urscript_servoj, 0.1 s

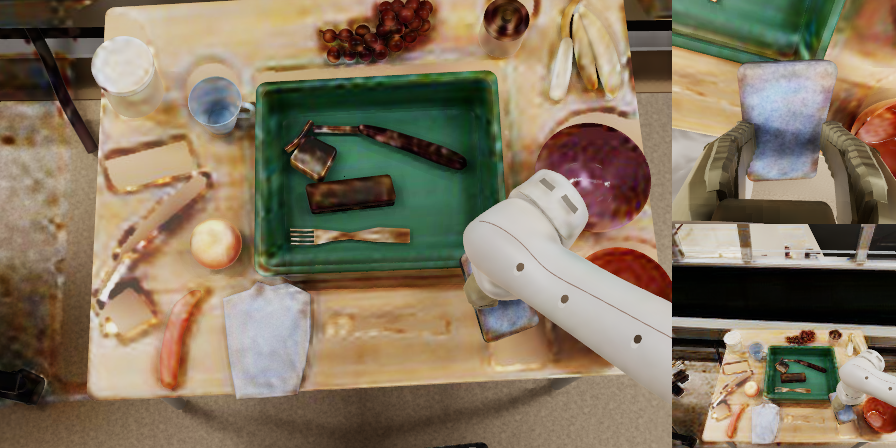R joints -39 40 60 100 -40 63 -155, 405 -255 106, 0 0 -100, 19 -98 0, 64. Camera 154 -20 1323, 28 -3 -96, -10 -99 0
servoj([-0.6797, 0.7052, 1.0440, 1.7380, -0.6936, 1.1039, -2.6982])
rq_move(150)

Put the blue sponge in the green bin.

servoj([-0.6516, 0.7141, 1.0368, 1.7118, -0.6922, 1.1180, -2.6666])
rq_move(216)
